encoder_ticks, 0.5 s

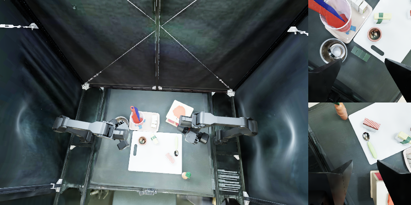R joints -12 76 69 -77 -16 -68, -19 -228 190, -26 13 -96, 47 88 0, 48. L joints -4 80 77 -74 -11 -39, -9 187 190, 15 -24 -96, -85 -53 0, 86. Camera -242 -27 1243, 40 2 -92, 2 -100 -1
1913,2916,2835,1172,1867,1273,48,1999,2956,2919,1209,1925,1604,86

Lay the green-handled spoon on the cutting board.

done
